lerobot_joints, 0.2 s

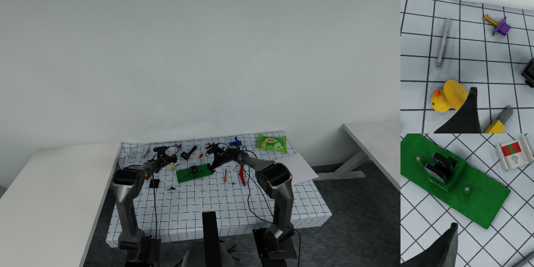R joints 25 112 -68 25 26 -40, 392 -77 138, 33 34 -88, 69 -72 -2, 100. L joints -9 116 -58 26 -11 -40, 475 204 95, 68 -21 -70, -6 -97 23, 74. Camera -113 7 984, 66 -1 -75, -5 -100 -3
{"right_j1.pos": 25.3, "right_j2.pos": 111.9, "right_j3.pos": -68.3, "right_j4.pos": 24.9, "right_j5.pos": 26.5, "right_j6.pos": -40.0, "right_grip.pos": 100, "left_j1.pos": -8.8, "left_j2.pos": 116.4, "left_j3.pos": -57.7, "left_j4.pos": 25.8, "left_j5.pos": -10.9, "left_j6.pos": -39.6, "left_grip.pos": 73}

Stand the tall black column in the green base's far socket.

{"right_j1.pos": 25.3, "right_j2.pos": 111.9, "right_j3.pos": -68.3, "right_j4.pos": 24.9, "right_j5.pos": 26.5, "right_j6.pos": -40.0, "right_grip.pos": 100, "left_j1.pos": -8.1, "left_j2.pos": 119.6, "left_j3.pos": -60.0, "left_j4.pos": 36.1, "left_j5.pos": -17.6, "left_j6.pos": -38.0, "left_grip.pos": 74}
